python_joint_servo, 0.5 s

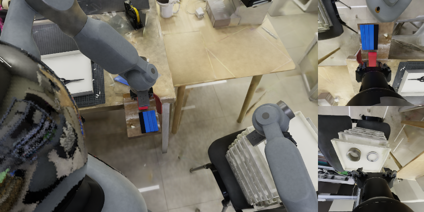R joints -19 40 -27 97 -63 18 -79, 586 -366 100, 48 -31 -82, 54 84 0, 101. L joints 136 68 -61 -102 -15 23 41, 479 198 38, 24 20 -95, -64 77 0, 48. Camera 9 -168 950, 45 26 -86, 51 -86 0
right.servo_j([-0.324, 0.702, -0.470, 1.684, -1.100, 0.307, -1.385])
right.gripper.move(0.101)
left.servo_j([2.379, 1.192, -1.057, -1.783, -0.268, 0.404, 0.722])
left.gripper.move(0.048)

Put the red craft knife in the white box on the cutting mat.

right.gripper.move(0.102)
left.servo_j([2.330, 1.091, -1.060, -1.663, -0.352, 0.263, 0.791])
left.gripper.move(0.046)
